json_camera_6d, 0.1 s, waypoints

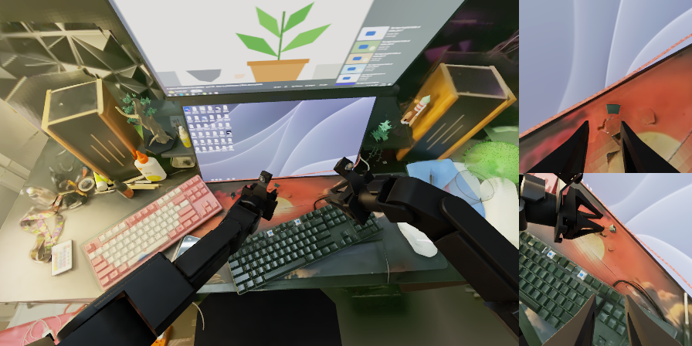R 177 56 557, -51 6 86, 58 -71 39, 28. L 30 50 700, 42 -38 82, 87 43 -25, 31. Base. Camera 655, -1 -51 -86
{"right": {"position": [0.177, 0.056, 0.557], "rotation": [-0.634, -0.700, -0.329, 0.584, -0.712, 0.390], "gripper": 0.028}, "left": {"position": [0.030, 0.050, 0.700], "rotation": [0.257, -0.822, -0.509, 0.869, 0.426, -0.251], "gripper": 0.031}, "base": [0.000, 0.000, 0.000]}

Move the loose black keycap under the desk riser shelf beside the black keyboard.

{"right": {"position": [0.197, 0.046, 0.554], "rotation": [-0.580, -0.753, -0.311, 0.657, -0.658, 0.368], "gripper": 0.029}, "left": {"position": [0.035, 0.051, 0.699], "rotation": [0.255, -0.822, -0.509, 0.868, 0.427, -0.253], "gripper": 0.033}, "base": [0.000, 0.000, 0.000]}
